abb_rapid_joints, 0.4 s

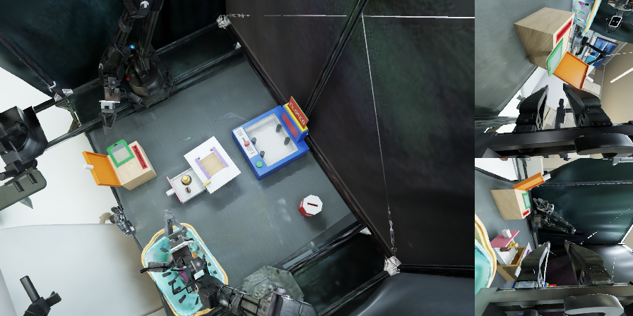R joints 42 -8 56 51 -62 -120, -141 -92 240, 0 100 0, 0 0 100, 29. L joints -90 -28 78 -84 -52 -62, -210 300 130, -47 -77 -43, 4 -50 86, 31. Camera -33 -301 1193, 15 26 -95, 86 -50 0
T_ROB_R: MoveAbsJ [42.3,-7.8,56.4,50.6,-61.9,-120.3], vmax, fine, tool0;
T_ROB_R: g_MoveTo 29.3;
T_ROB_L: MoveAbsJ [-89.7,-28.5,78.3,-83.8,-52.1,-62.4], vmax, fine, tool0;
T_ROB_L: g_MoveTo 30.7;

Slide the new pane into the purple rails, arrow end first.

T_ROB_R: g_MoveTo 29.7;
T_ROB_L: MoveAbsJ [-98.2,-12.7,71.9,-95.6,-65.0,-64.3], vmax, fine, tool0;
T_ROB_L: g_MoveTo 32.0;
